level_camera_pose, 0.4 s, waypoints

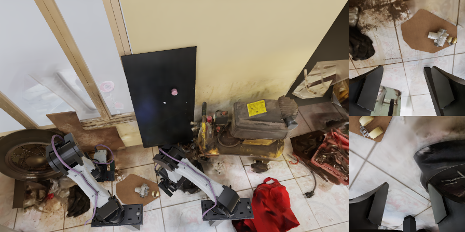R -40 1328 339, -24 95 18, 63 1 78, 74. L -397 1120 345, 0 91 41, 100 -1 4, 87. Camera 1443, -2 84 54, 100 2 0
R490832335476595518563501578074 L401780336500591541600499504087

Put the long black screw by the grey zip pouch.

R507831336480596522576501565067
